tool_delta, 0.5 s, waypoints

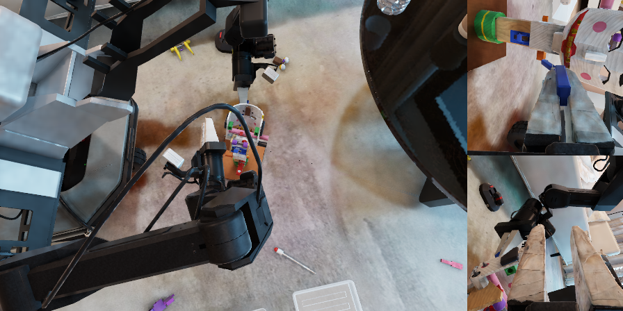R -62 672 311, -12 1 99, 32 -95 4, 20. L 27 817 435, 2 29 -96, 5 -96 -29, 9. Camera 987, 0 94 33, 100 0 0

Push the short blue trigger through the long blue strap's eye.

R500500500501500501501 L502481540498501513491
